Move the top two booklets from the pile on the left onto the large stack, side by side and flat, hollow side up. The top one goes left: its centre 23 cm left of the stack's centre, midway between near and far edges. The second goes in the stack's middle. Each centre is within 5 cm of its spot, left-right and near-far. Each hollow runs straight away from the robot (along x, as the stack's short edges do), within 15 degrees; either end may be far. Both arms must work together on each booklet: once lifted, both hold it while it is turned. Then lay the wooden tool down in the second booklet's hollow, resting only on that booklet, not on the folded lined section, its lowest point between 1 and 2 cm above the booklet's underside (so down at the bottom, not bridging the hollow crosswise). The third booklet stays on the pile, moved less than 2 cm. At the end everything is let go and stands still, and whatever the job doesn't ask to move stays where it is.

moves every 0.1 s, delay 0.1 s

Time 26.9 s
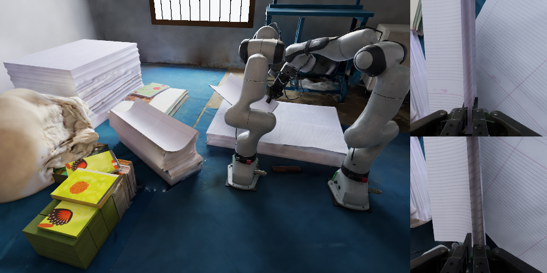C534 R591662582450584480579554528007e673568492 L571664636450584480580553528007e565575543

R469522480503523499493 L514518490501523500493
R467521484502523499493 L513517490502523500493
R466521486502523499493 L512516490502524500493
R464521489502522499493 L511515490502524500493
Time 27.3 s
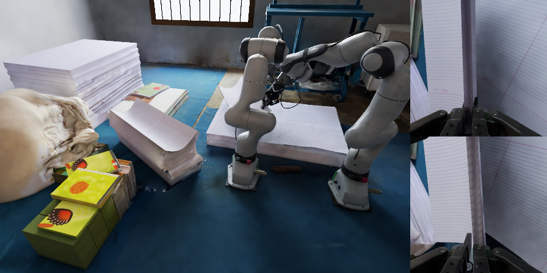C534 R582669577447584493584554506007e672567486 L575671634447584492584553508007e564572537

R463521492502522499493 L510515491502524500493
R460527497502523500493 L509521491502525500493
R456534501502524500493 L508528493502526500493
R465543504502517500493 L504536496502520499493
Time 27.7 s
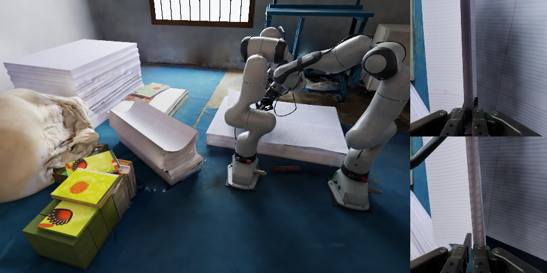C534 R572676574448585508583553485007e669568485 L580678631447585506583553486007e564570532

R474549504501510500493 L501542498502513499493
R484542505501503500493 L499534501502506499493
R489533506 L498525503
R492522508 L497513506
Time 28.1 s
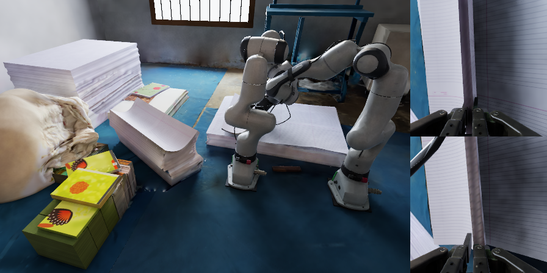C534 R566688573450585514581552473007e664570491 L581690629449585514581553474007e563570531

R491513508502497500493 L496509505
R489508507502497501493 L496506504
R489505507503497501493 L495505504
R489505507503497501493 L495504504
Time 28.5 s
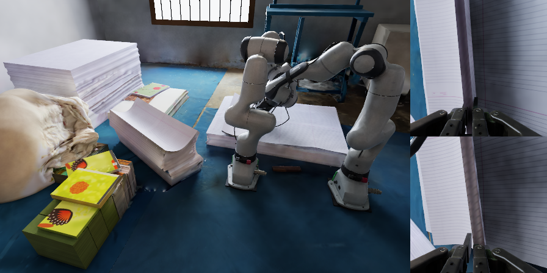C534 R567692573450585515581552472007e662571493 L582692630449585515581553473007e564570532

R489504507503497500493 L495504504
R489504507502497500493 L495504504
R489504506502497500493 L496503503
R491503506502497500493 L497503503
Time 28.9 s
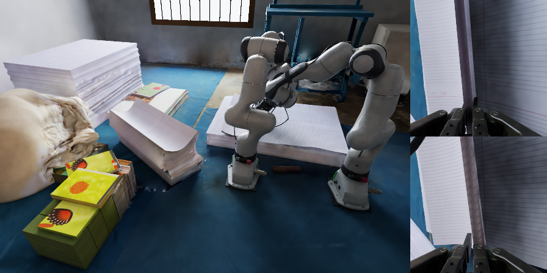C534 R566692574450585515581553473007e662571494 L581692630449585515581553473007e564570532

R493501504 L500502501
R497499503 L502502500
R499499502 L504501500
L505501499
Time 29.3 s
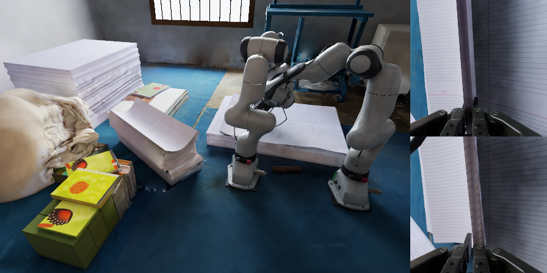C534 R564693575449585515581553475007e660572496 L579693631449585515581553475007e564571533

L505501499
R501499501 L505501499
R501499501 L505501499
R501499501 L505501499
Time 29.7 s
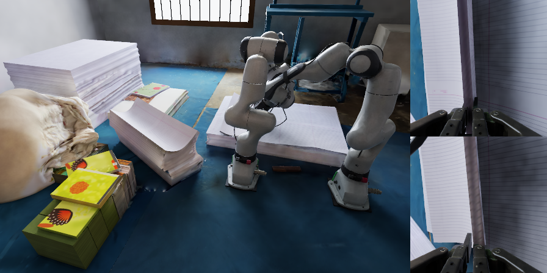C534 R564693575449585515581553475007e660572496 L579693631449585515581553476007e564571533

L504501499
L504501499
L502501499
L501501499
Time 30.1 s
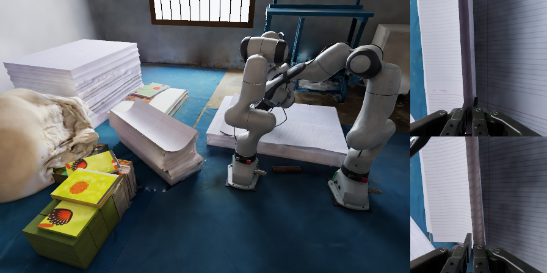C534 R564693575449585515581553476007e660572496 L580692631449585515581553476007e564571533

L501501499
L500501498
L500501498
L500501498
L500501498
L500501498
L500501498
L500501498
R500499499500500500537 L500501498499500500537
R500499500500500500537 L500501498499500500537
R500499499500500500537 L500501498499500500537
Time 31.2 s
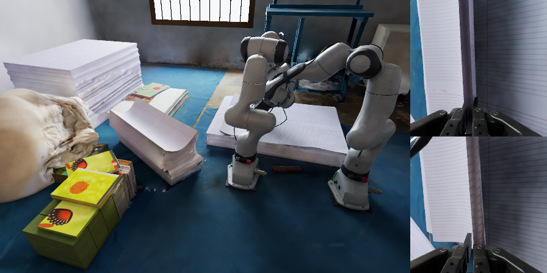C534 R564693575449585515581553476013e660572496 L581693631449585515581553476014e564571533

R500501497499500500526 L498501501500500500523
R501503494499500500513 L497500504501501500511
R501504494 L497499504
R501504494 L497499504
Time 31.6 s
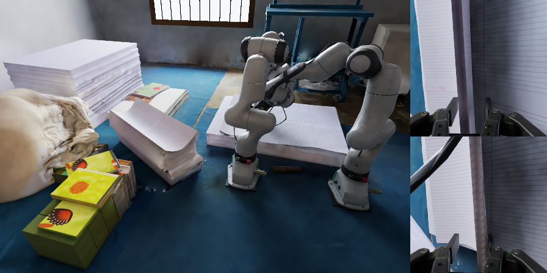C534 R564692576449584516581554476044e660572496 L581693629449585514581553475044e564571533

R501504494 L497499504
R501503494 L497499504
R501503496 L498499504
R501501497 L499499504
L500499503
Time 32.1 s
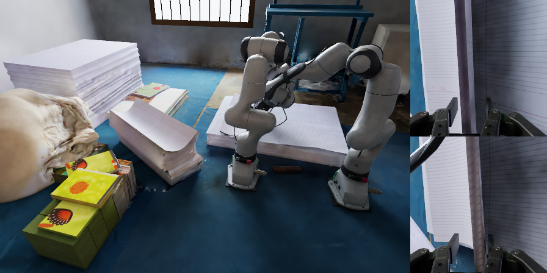C534 R564693575449585515581553476044e660572496 L580693630449585514581553476044e564571533

L500499502
hold
hold
hold
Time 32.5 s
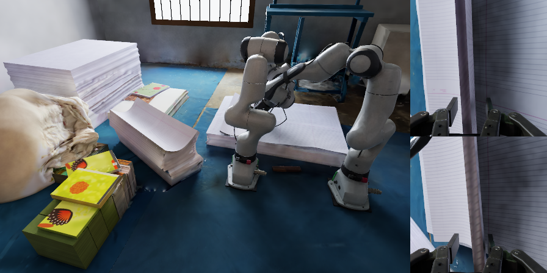C534 R564693575449585515581553475044e660572496 L581693631449585515581553475044e564571533

hold
R502495499 L503495498
R504491497 L506489497
R509481493 L512473495
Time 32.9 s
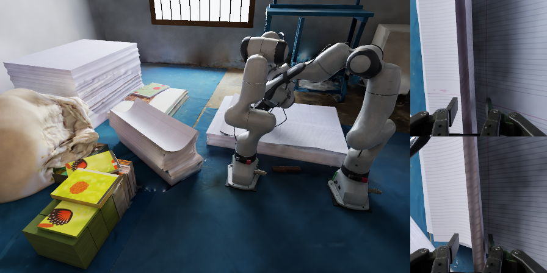C534 R564693575449585515581553475044e661572496 L581693631449585515581553475044e564571533

R515471489 L518458493
R520464485 L498443498
R525460482 L476434503
R525466485 L451435509497498499500
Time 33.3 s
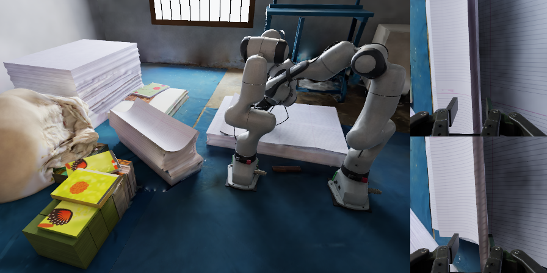C534 R565687573448584516580555476044e663570491 L582683632448584518580555475044e562569529

R524474488 L436439512497497498500
R520485492498501497500 L427448506497495497488
R515494495498501497500 L425454500497493496488
R512499498498500497500 L425463487497489495489
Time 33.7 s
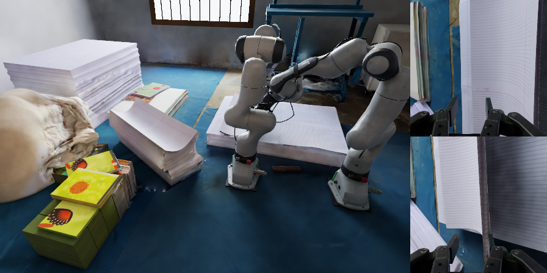C534 R569679570447583516580555476044e668567483 L562665638448584518580555477038e556567521

R510500500499500497500 L426469477498487494500
R509500501 L427477464498484493500
R508499501 L428484455499483492500
R510495503499498498512 L430489447499481492500
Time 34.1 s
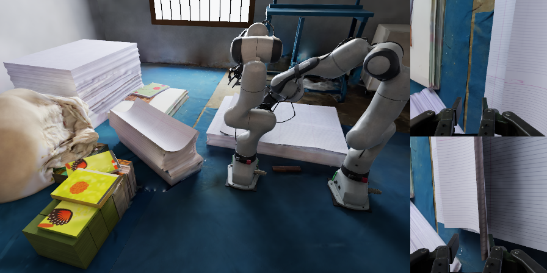C534 R570679570448584516580554476044e669567482 L536655635449585511584552488032e551566513

R511491505499495499512 L431492443499480491500
R516482511500489500511 L433494442500480490500
R519475517501483500500 L434494443500480490500
R521468524501479501500 L435495443500480490500
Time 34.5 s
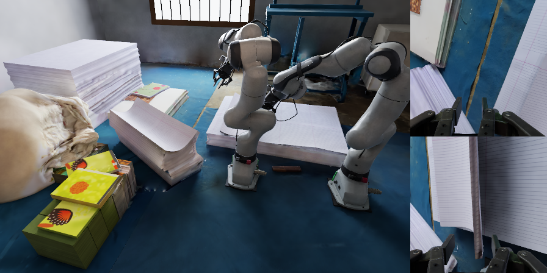C534 R574678571449585511583552479056e671567481 L511652622453588502588547507032e547566503

R522465528502476501500 L436494444500480490500
R521465530502475501500 L436494446501480490500
R519466530502475501500 L437494448501480490500
R518468531502474502500 L437494449501479490500
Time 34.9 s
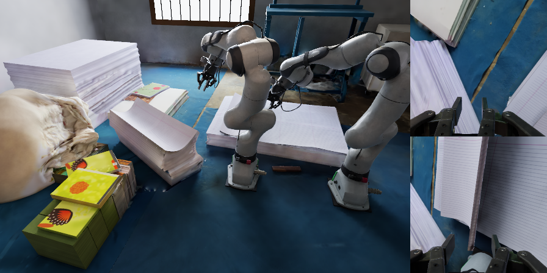C534 R584668577448585499585552498056e674566481 L487650606459591494587541526032e545567496

R516469532502474502500 L437492451501479490500
R515472535501474501500 L436490454501479490500
R515475537501474501500 L435488457501479490500
R514477539501473501500 L433489459501479490500
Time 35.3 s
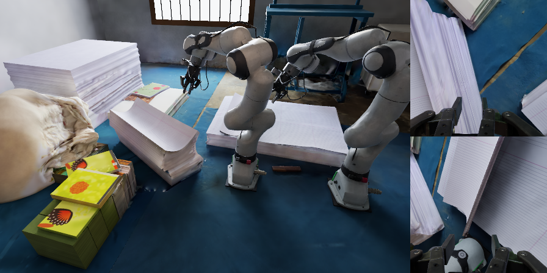C534 R593657582449585487583552519056e675567485 L465649590468594489582534546032e543567493

R513478541501473502500 L431492461500479491500
R514477542500473502500 L434500466499481491500
R514477542500473502500 L438507470498483492500
R514477542501473501500 L454523480497488494500
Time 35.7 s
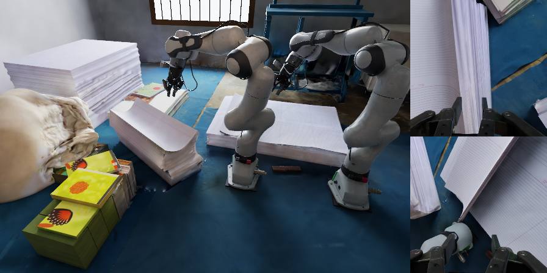C534 R602648589454585474576552539056e674569495 L443647575477597487574526563032e541567497

R513478542501474502500 L467535489497492496500
R507484537501479502500 L482536499498496497500
R502490532501483502500 L491531504499498497500
R496498525501488502500 L497519506
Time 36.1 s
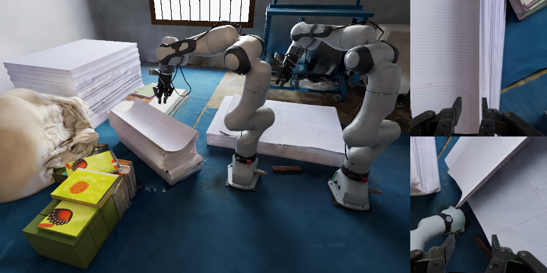C534 R609640596461585465566553554056e673573507 L433656569481597482569526568032e538567506

R492503519501492502500 L500510506
R490505515502494502500 L502504505
R490506512502495502500 L502501505502500498500
R491505511502495502500 L502501505502500498500
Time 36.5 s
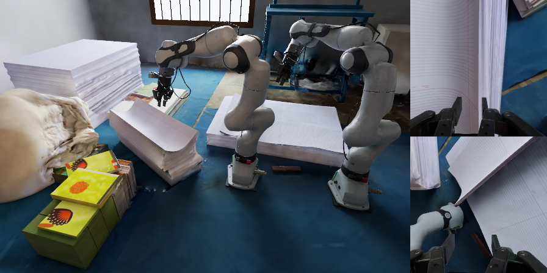C534 R610639599462585463563553557056e672576512 L432659569482596481568527568032e537567509

R490505510502495502500 L503501505502500498500
R491505510501496502500 L502501504
R492505507 L501501503
R495503504 L500500502
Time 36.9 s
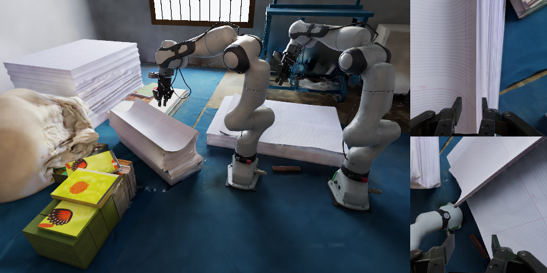C534 R608640600462585463561553559056e671577514 L432659570483597483569524568032e537567509

R498500502
R500498499
R501497498
R501497498
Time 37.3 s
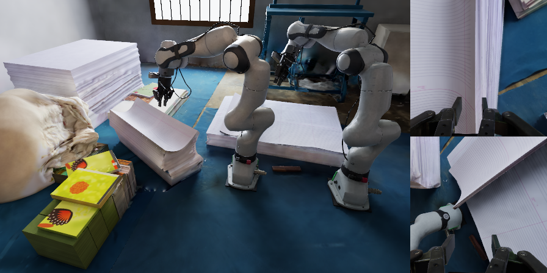C534 R607640602463585462559553560056e670579516 L433660570483597483569524569032e537567509

R501498497
R501499497
R501499497
R501499497
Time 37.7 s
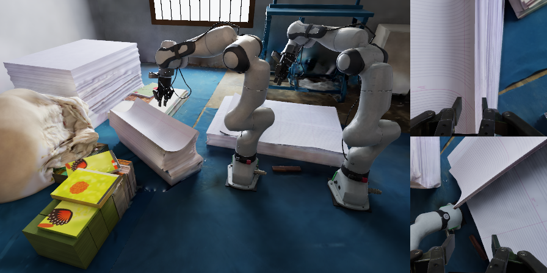C534 R607640602463585462559553560056e670579516 L432660570483597483569524568032e537567509

R501499497
R501499497
R501500498
R501501498
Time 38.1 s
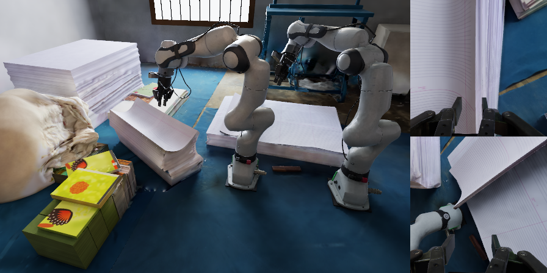C534 R607640602462585462559553560056e670579516 L432659570483597483569524568032e537567510

R501501498
R501502498
hold
hold
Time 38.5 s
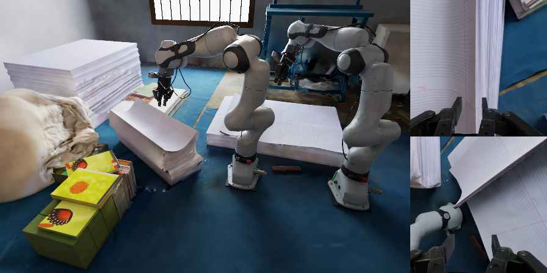C534 R607640601463585462559553560056e671578516 L432659570483597483569524568032e537567510

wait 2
R498500502
R498500502
R498500502 L500506499
R498500502 L499512497
R499500502 L498521495
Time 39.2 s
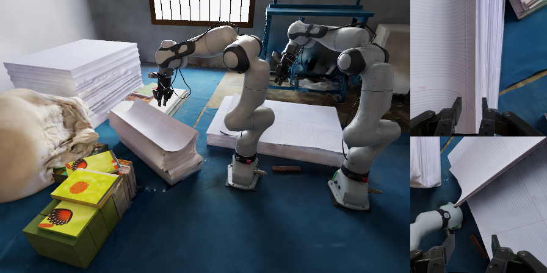C534 R608640601463585462560553560056e671578515 L432660570483597483569524569032e537567510

R499500502 L496530494
L496530495
L497527496
L498519497
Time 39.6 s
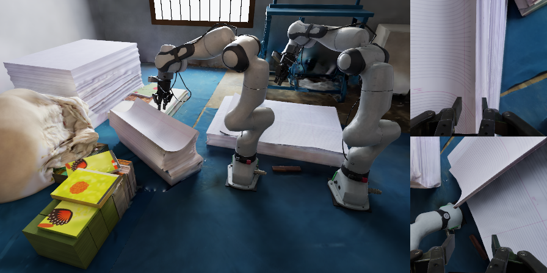C534 R608640601462585462560553560056e671578515 L431666569484597482568525569032e536567512

L499513498
L500508499
L501506499
L501505499
